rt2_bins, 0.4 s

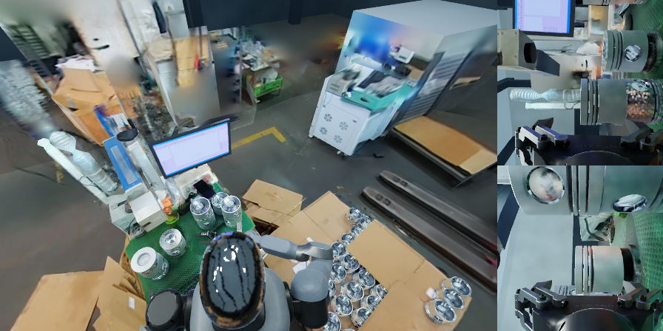R 354 233 113, 8 100 1, 0 1 -100, 102. L 109 372 182, 86 50 0, 0 0 -100, 103. Camera -84 -33 1177, 66 -3 -75, -7 -100 -2

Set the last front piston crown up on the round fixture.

0 128 123 131 128 128 128 0 128 128 128 128 128 128 0
